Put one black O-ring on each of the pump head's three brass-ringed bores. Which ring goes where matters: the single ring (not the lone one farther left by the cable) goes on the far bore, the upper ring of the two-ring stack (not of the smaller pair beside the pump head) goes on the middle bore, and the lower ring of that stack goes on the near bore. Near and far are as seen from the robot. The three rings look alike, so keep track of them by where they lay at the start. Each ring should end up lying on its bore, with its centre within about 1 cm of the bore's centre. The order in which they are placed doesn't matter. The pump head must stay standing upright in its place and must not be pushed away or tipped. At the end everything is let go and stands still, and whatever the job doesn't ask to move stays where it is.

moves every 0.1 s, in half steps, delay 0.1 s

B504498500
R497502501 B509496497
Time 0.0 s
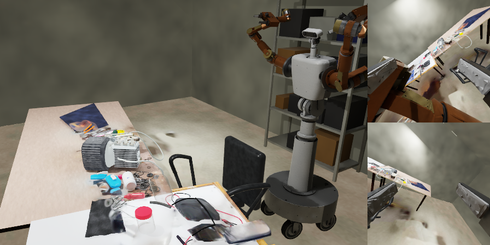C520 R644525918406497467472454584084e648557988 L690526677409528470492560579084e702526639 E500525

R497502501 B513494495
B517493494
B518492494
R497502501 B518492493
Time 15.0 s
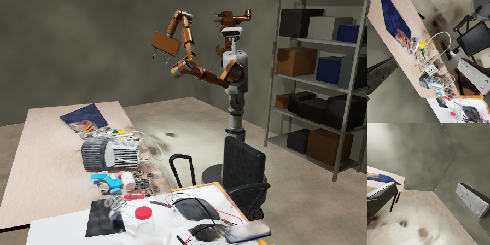C520 R564525978400497504505454589084e594557999 L462583731465593511590536476084e510571666 E556532

L455586452493522485500e524536472
L460590445495522486500e527534469
L463592440496520488500e531532471
L469590438496520488500e532528473
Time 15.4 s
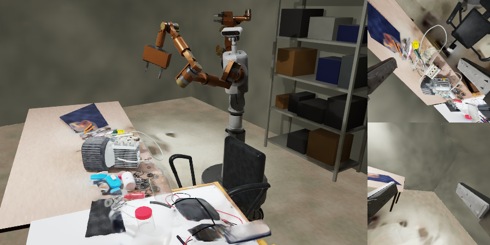C520 R564525978400497504505454589084e594557999 L452602720477596512587526459084e515578660 E556532

L475592436494520489500e532524475
L480592429495518491500e533522474
L487590424495518491500e534520476
L493590422494518492500e534518479
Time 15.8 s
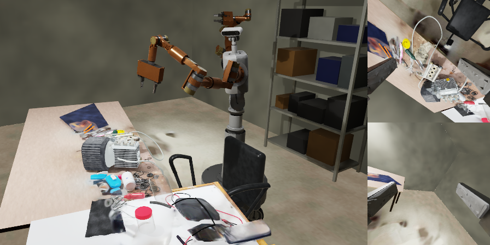C520 R564525978400497504505454589084e594557999 L448621706485598512581519444084e522583655 E556532

L498584426494516492500e532514480
L503582422494516492500e532512483
L508578423494516495500e532510483
L514572423494514495500e533508484
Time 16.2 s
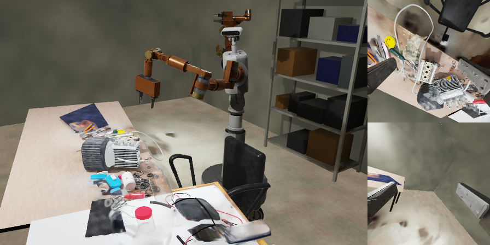C520 R564525979400497504505454589084e594557999 L448638690491599509573513433084e528586651 E556532

L516566427494514492500e527504486
L519562430495514494500e524502489
L520556431494512495500e527502489
L522550437494510495500e523502490
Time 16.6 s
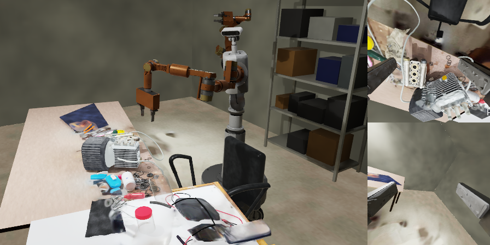C520 R564525979400497504505454589084e595557999 L451651675496600505566506425084e534587648 E556532

L523544444496510495500e521502491
L524538449496508495500e519500492
L518532455495508496500e516500495
L518526461496506498500e514498495
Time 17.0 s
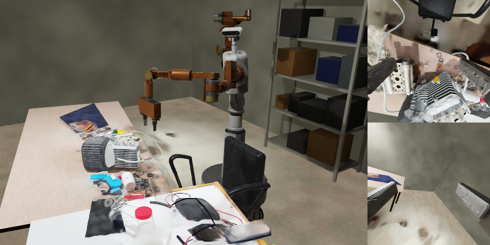C520 R564525979400497504505454589084e594557999 L455660664499600502560502420084e538587647 E556532

L515520471498504497500e512498496
L511514479498504497500e506500498
L504506489e504500499
L502502496e503500500
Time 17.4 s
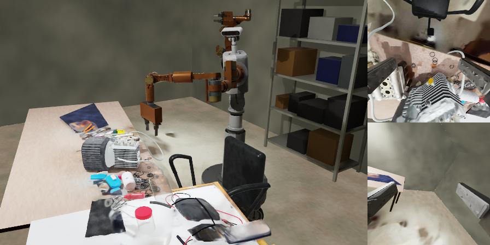C520 R564525979400497504505454589084e594557999 L458663659501600500558500419084e540587646 E556532

hold
hold
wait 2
L497514492500500500460
L493528488500500500460
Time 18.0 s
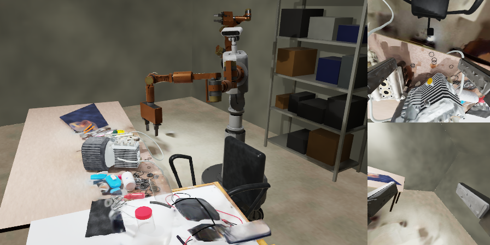C520 R564525979400497504505454589084e594557999 L457664658500600500558500419065e540587646 E556532

L491544482500500500468
L489556476500500500484
L491560479500500500494
L492564481
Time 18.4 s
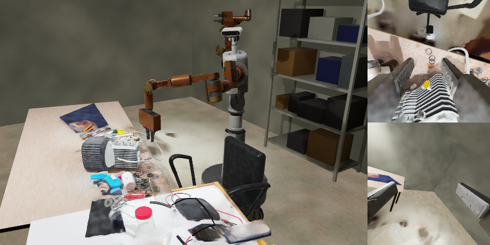C520 R564525979400497504505454589084e594557999 L455675653500600500558500419035e538587647 E556532

L495560486
L497556492
L499544496
L499536498
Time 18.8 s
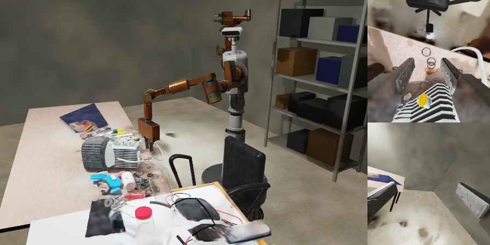C520 R564525979400497504505454589084e594557999 L454686651500600500559500419034e535588648 E556532

L500526500
L501520502
L500512500
L500508500
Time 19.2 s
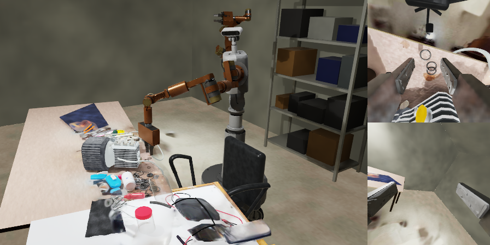C520 R564525979400497504505454589084e594557999 L454690651500600500559500419034e533589648 E556532

L500504500
hold
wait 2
L498510504
L496522508
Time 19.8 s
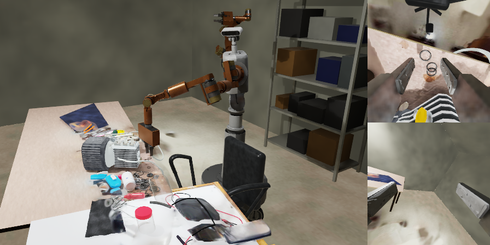C520 R564525979400497504505454589084e594557999 L454692651500600500558500419034e533590649 E556532

L498526504
L500526503
L501520502
L500514500
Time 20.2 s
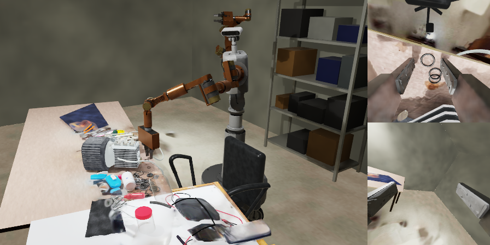C520 R564525979400497504505454589084e594557999 L454697652500600500558500419034e531590649 E556532

L500508500
L500506500
hold
hold
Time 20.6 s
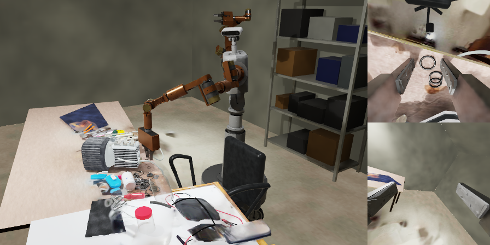C520 R564525979400497504505454589084e594557999 L454698652500600500558500419034e530591649 E556532

hold
hold
L500500500500500500483
L500500500500500500483
L500502500500500500494
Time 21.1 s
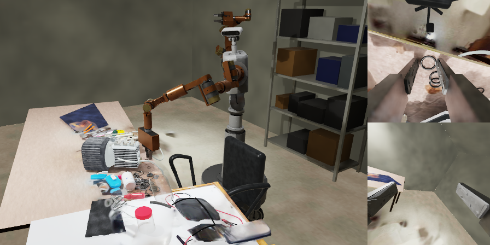C520 R564525979400497504505454589084e594557999 L453698652500600500558500419020e530591649 E556532

hold
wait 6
L500488500
L500476500
L500458500
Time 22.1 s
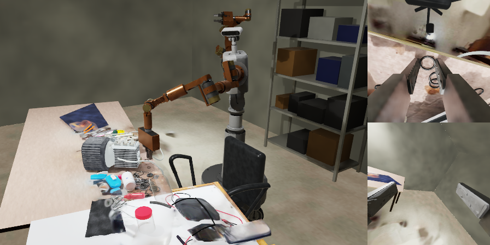C520 R564525979400497504505454589084e594557999 L454697653501600500558500419019e531590649 E556532

L500446500
L497428500
L497412500
L485400507
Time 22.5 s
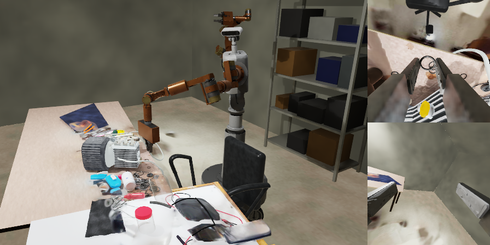C520 R564525979400497504505454589084e594557999 L454682653501600500558499418019e533589648 E556532

L473390511498500504500
L442414523496500505500
L413434535495500506500
L399464545496500508500
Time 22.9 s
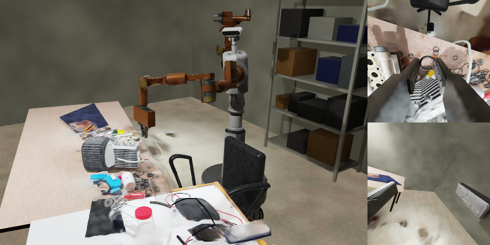C520 R564525978400497504505454589084e594557999 L443664655498600497559498419019e528588651 E556532

L399486543498500507500
L409496540496500505500
L418500538
L428508531497500502500
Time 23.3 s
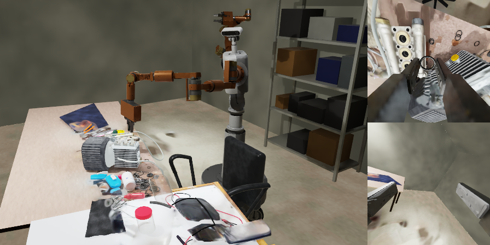C520 R564525978400497504505454589084e594557999 L424662664494600495560500420019e513589660 E556532

L437514526498500504500
L456522519
L469528512
L484526505
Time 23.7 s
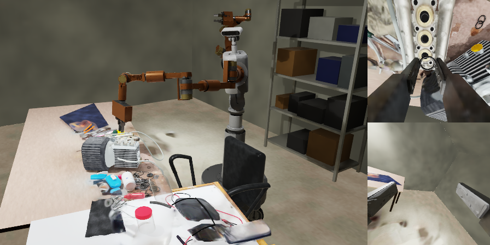C520 R564525979400497504505454589084e595557999 L413666668492599494559500420019e504590667 E556532

L494522502
L497516500
L499510498
L500504500
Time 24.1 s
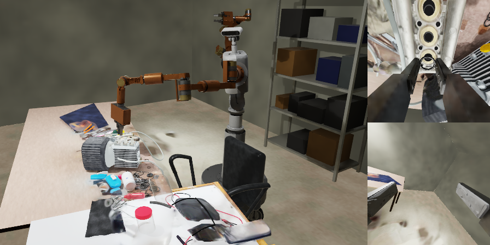C520 R564525979400497504505454589084e595557999 L412669668492599494559500419019e502592669 E556532

hold
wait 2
L496512498
L494524495
L495524496
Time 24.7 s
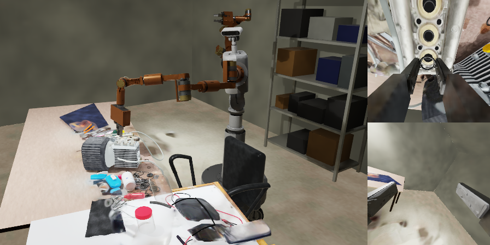C520 R564525979400497504505454589084e595557999 L411672668492599494559500419019e501593669 E556532

L499520498500502500500
L500514500
L500508500
L500504500
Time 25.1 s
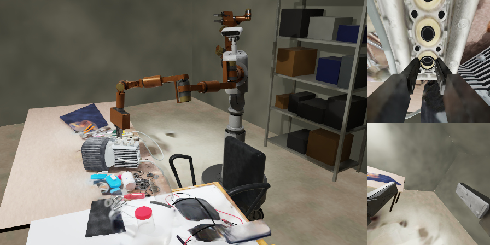C520 R564525979400497504505454589084e595557999 L411675667492599494559500419019e501594670 E556532

hold
hold
hold
L500500500500500500507
L500500500500500500507
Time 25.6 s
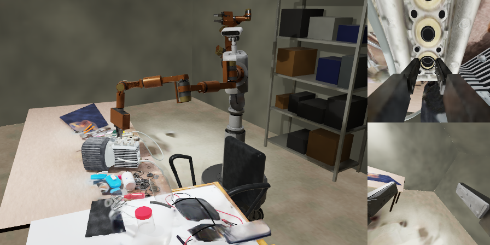C520 R564525979400497504505454589084e595557999 L411675667492599494559500419024e501594670 E556532

hold
hold
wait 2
L500486500
L503472500
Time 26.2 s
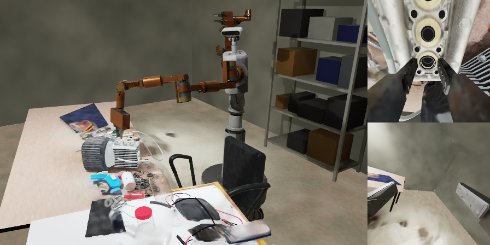C520 R564525979400497504505454589084e595557999 L411675667492600494559500419026e501593669 E556532

L513454497
L525444493
L552448475502500499500
L574458462502500496500
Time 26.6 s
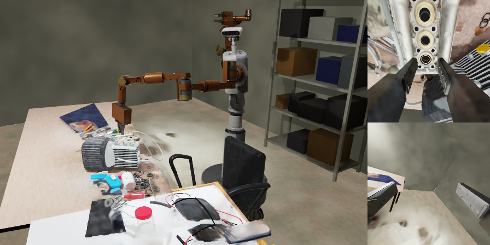C520 R565525979400497505505454589084e595557999 L417665667493600495557500418026e507590665 E556532

L590478453503500495500
L599494445503498495500
L603508440503498495500
L601518441505500493500
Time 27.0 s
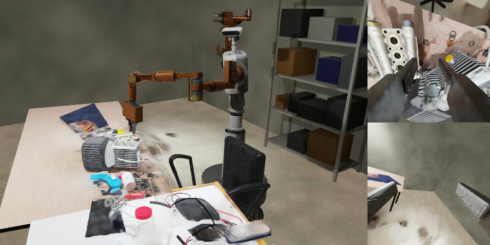C520 R565525979400497505505454589084e595557999 L437663656497600497558499418026e522588654 E556532

L580544453505500493500
L561566465503498495500
L538578478
L517580486
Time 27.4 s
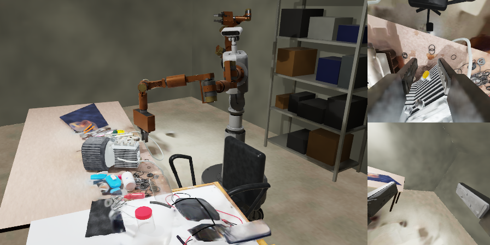C520 R564525978400497504505454589084e595557999 L450674648500600500558500419026e532588649 E556532

L507572492
L503564498
L500552500
L500546500
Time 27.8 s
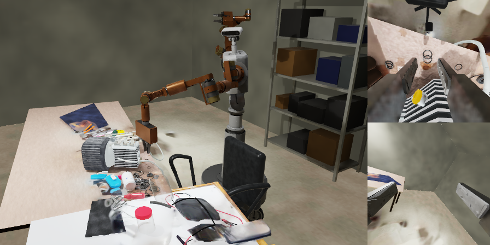C520 R564525978400497504505454589084e594557999 L452688646500600500559500419026e532590649 E556532

L500532500
L500522500
L500514500
L500510500
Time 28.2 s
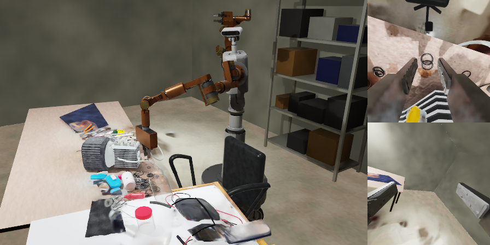C520 R564525978400497504505454589084e594557999 L451693646500600500559500419026e530591650 E556532

L500506500
hold
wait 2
L497508500500500500506
L496518501500500500506
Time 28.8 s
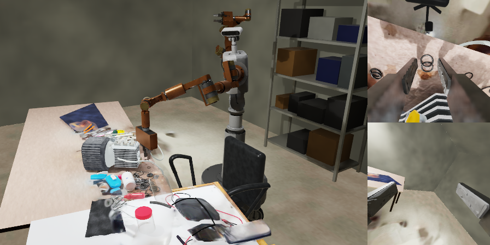C520 R564525978400497504505454589084e594557999 L451694646500600500559500419030e529591650 E556532

L498518501
L500514500
L500510500
L498506501
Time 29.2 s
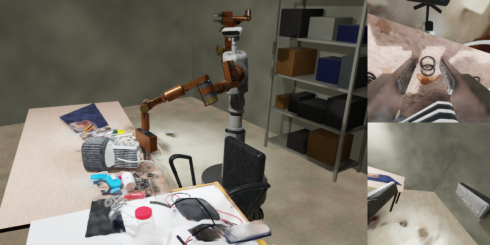C520 R564525978400497504505454589084e594557999 L451697646500600500559500419032e528592650 E556532

hold
hold
hold
hold
L500500500500500500485
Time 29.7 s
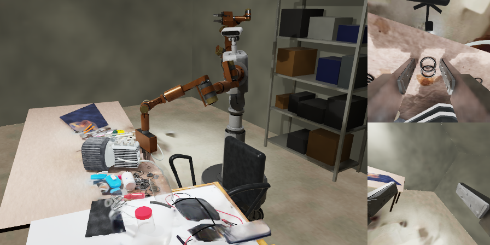C520 R564525978400497504505454589084e594557999 L451698646500600500559500419032e528592651 E556532

L500500500500500500485
L500500500500500500495
hold
hold
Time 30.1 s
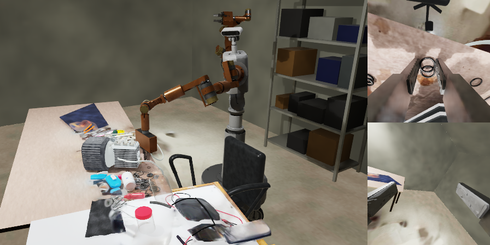C520 R564525978400497504505454589084e594557999 L451698646500600500559500419020e528592650 E556532

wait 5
L500490500
L501478502
L501460502
L501446502
L501428502
